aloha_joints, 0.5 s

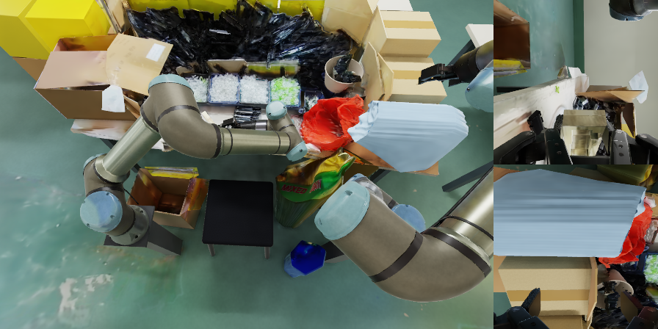R joints 45 -126 110 -94 -70 -40, 378 -529 424, 48 3 -88, -1 100 3, 88. L joints 23 -39 71 -46 -64 279, 408 155 80, 6 98 -21, 4 21 98, 45. Camera -189 0 972, 44 3 -90, 5 -100 -1
[0.398, -0.685, 1.231, -0.800, -1.118, 4.868, 0.52, 0.791, -2.200, 1.916, -1.647, -1.214, -0.703, 1.00]

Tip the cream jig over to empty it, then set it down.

[0.453, -0.696, 1.119, -0.895, -1.266, 4.657, 0.06, 0.791, -2.200, 1.916, -1.647, -1.214, -0.703, 1.00]
